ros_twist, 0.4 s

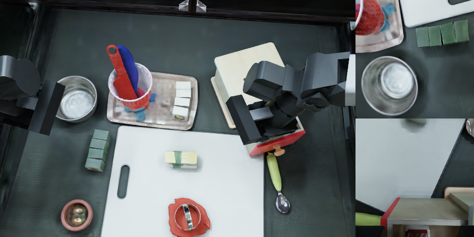R 52 -210 76, -13 25 -96, 93 37 -3, 21. L 52 309 135, 13 -30 -94, -95 22 -21, 43. Camera -197 -15 796, 35 2 -94, 6 -100 0

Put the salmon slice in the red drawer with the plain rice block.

right_twist: {linear: {x: 0.001, y: 0.003, z: -0.002}, angular: {x: 0.01, y: -0.01, z: -0.01}}
right_gripper: {position: 0.000}
left_twist: {linear: {x: 0.000, y: 0.000, z: 0.000}, angular: {x: 0.00, y: 0.00, z: 0.00}}
left_gripper: {position: 0.042}
